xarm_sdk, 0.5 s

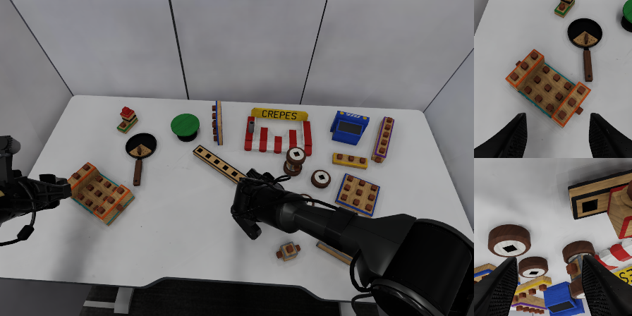R 333 -84 85, 47 -31 -83, 70 70 14, 48. L 236 346 251, 63 11 -77, 18 -98 0, 46. Camera 20 -8 695, 56 4 -83, 7 -100 0
right.set_servo_cartesian([333.3, -83.8, 85.0, 170.2, 32.9, 129.3])
right.set_gripper_position(409)
left.set_servo_cartesian([236.2, 346.2, 251.3, 180.0, -39.6, 10.4])
left.set_gripper_position(398)

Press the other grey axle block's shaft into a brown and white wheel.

right.set_servo_cartesian([258.4, -82.2, 69.1, 173.9, 27.8, 116.3])
right.set_gripper_position(408)
left.set_servo_cartesian([236.1, 346.4, 251.3, 179.9, -39.6, 10.5])
left.set_gripper_position(408)
